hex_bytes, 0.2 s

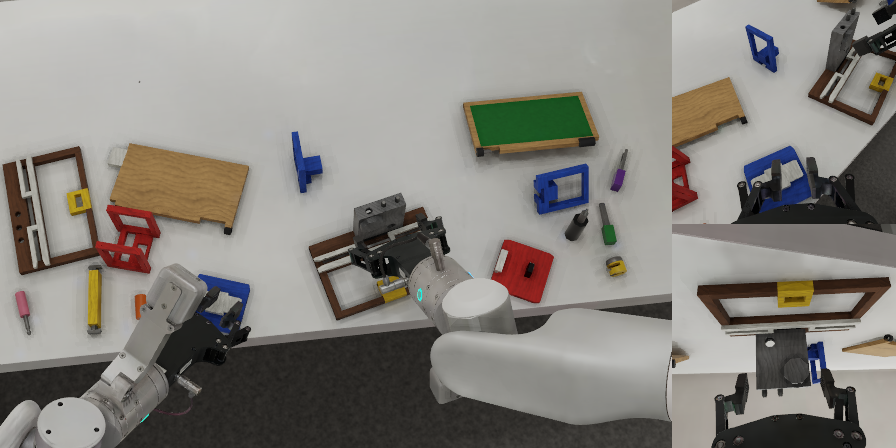R 64 983 397, -25 72 65, -93 0 -36, 69. L -128 1007 322, 45 54 71, 84 2 -55, 24. Camera 1060, 0 92 39, 100 0 0

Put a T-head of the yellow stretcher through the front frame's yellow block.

80080080080080080006E7976EC76296983072EA74
